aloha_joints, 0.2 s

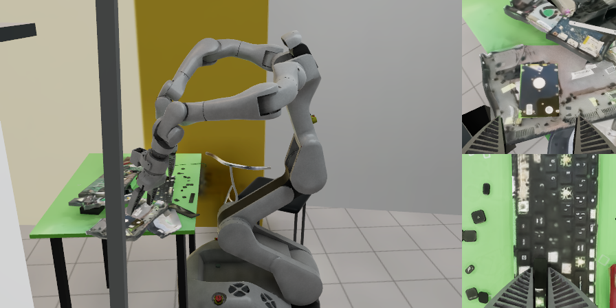R joints 34 -11 -132 -81 64 -43 39, 375 -58 27, 0 0 -100, 100 3 0, 14. L joints -16 82 96 -98 -60 50 -29, 422 395 99, 36 -23 -91, -57 -82 -2, 86. Base. Camera 145 1843 822, -3 -94 -34, -100 3 0
[-0.272, 1.430, 1.669, -1.712, -1.049, 0.880, -0.513, 0.72, 0.591, -0.188, -2.304, -1.416, 1.115, -0.742, 0.674, 0.12, 0.000, 0.000, 0.000]

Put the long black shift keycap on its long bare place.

[-0.272, 1.430, 1.669, -1.712, -1.049, 0.880, -0.513, 0.73, 0.589, -0.188, -2.309, -1.416, 1.110, -0.738, 0.674, 0.10, 0.000, 0.000, 0.000]
